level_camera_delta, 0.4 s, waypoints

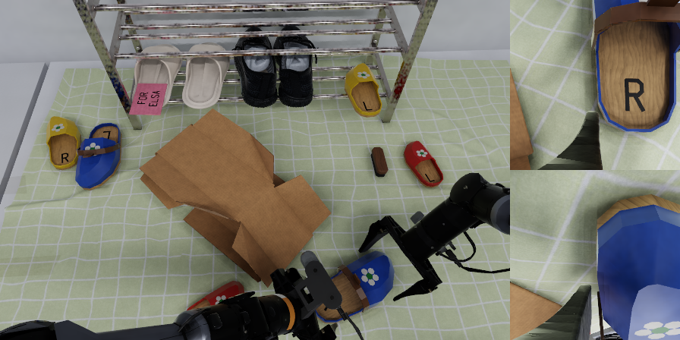R 243 727 237, -54 79 -29, 45 -2 -89, 99. L 110 706 170, 55 78 28, 46 0 -89, 80. Camera 777, 0 84 54, 100 0 0

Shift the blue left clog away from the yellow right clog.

R474526487501500499501 L500500500500500500499
